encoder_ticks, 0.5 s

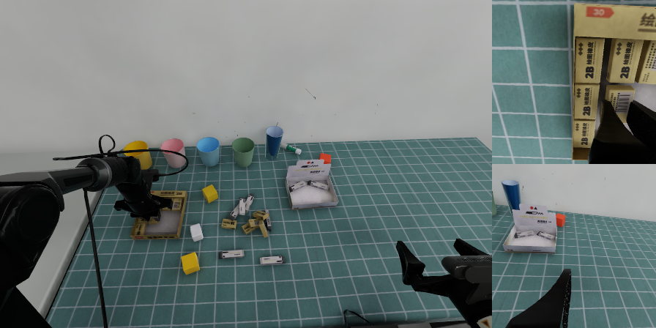R joints -5 1 0 -1 23 -7, 177 -318 177, 93 -10 -35, -5 -99 15, 100. L joints 1 108 -62 0 43 0, 345 303 23, 5 -2 -100, 0 -100 2, 20. Camera 25 49 603, 66 -3 -75, -3 -100 1
1994,2055,2053,2037,2305,1969,100,2055,3282,1340,2048,2537,2043,20

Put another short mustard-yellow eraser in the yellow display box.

1994,2055,2053,2037,2305,1969,100,2055,3296,1324,2047,2539,2044,14
